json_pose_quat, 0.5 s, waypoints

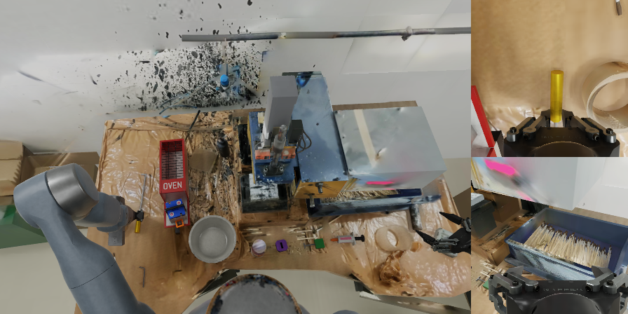R 293 -569 266, 71 41 -57, 48 -87 -3, 103. L 439 367 14, 31 -1 -95, 5 100 1, 18. Camera 48 24 1187, 47 -3 -88, -5 -100 1
{"right": {"position": [0.293, -0.569, 0.266], "rotation": [0.128, -0.860, -0.215, -0.444], "gripper": 0.103}, "left": {"position": [0.439, 0.367, 0.014], "rotation": [0.158, 0.027, 0.987, -0.002], "gripper": 0.018}}

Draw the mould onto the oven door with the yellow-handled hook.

{"left": {"position": [0.438, 0.367, 0.026], "gripper": 0.060}}
